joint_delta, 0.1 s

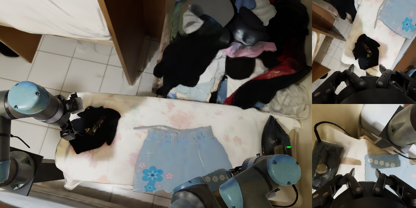R joints 45 -125 151 -117 -90 -78, 244 -451 87, 0 0 -100, -55 83 -1, 73. L joints 23 -116 135 -109 -90 -190, 235 190 164, 0 1 -100, -83 -56 -1, 88. Camera 161 -147 984, 26 7 -96, 27 -96 0

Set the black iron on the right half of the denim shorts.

R504493477532498505515 L500500500500500500499
